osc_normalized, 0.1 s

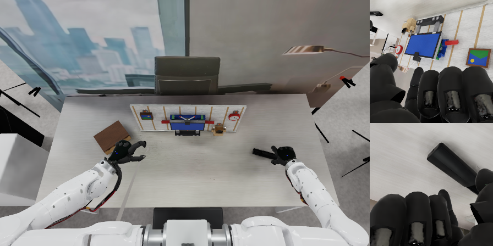R 400 -491 58, 11 28 -95, -97 24 -4, 46, tips -29 -119 197, -17 -175 198, -19 -118 105, -9 -115 98, 5 -116 88. L 368 192 279, 4 -85 -52, 99 -5 15, 32, tips -23 135 201, -15 170 194, -13 122 113, 1 121 103, 13 122 91. Camera 22 -5 1233, 45 1 -89, -2 -100 -2

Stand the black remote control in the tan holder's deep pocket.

[0.006, -0.010, -0.020, 0.014, 0.018, -0.018, 0.02, 0.000, 0.000, 0.000, 0.000, 0.000, 0.000, 0.000, 0.000, 0.000, 0.000, 0.000, 0.000, 0.000, 0.000, 0.000, 0.000, 0.000, 0.000, 0.000, 0.000, 0.000, 0.29, 0.000, 0.000, 0.000, 0.000, 0.000, 0.000, 0.000, 0.000, 0.000, 0.000, 0.000, 0.000, 0.000, 0.000, 0.000]
